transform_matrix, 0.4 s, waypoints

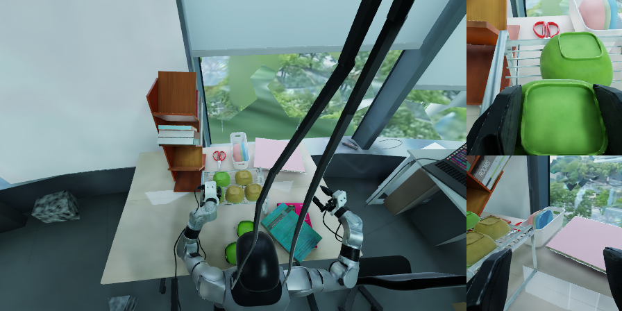R 315 -305 290, 87 50 1, 50 -87 0, 63. L 410 141 222, 93 -5 -36, -5 -100 0, 48. Camera -115 66 1021, 67 -3 -74, -6 -100 -1
right matrix: -0.004 0.498 0.867 0.315 -0.008 -0.867 0.498 -0.305 1.000 -0.005 0.007 0.290; gripper: 0.063
left matrix: 0.362 -0.049 0.931 0.410 -0.017 -0.999 -0.046 0.141 0.932 0.001 -0.362 0.222; gripper: 0.048

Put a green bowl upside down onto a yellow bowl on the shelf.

left matrix: 0.353 -0.056 0.934 0.410 -0.022 -0.998 -0.052 0.139 0.935 -0.003 -0.354 0.213; gripper: 0.069
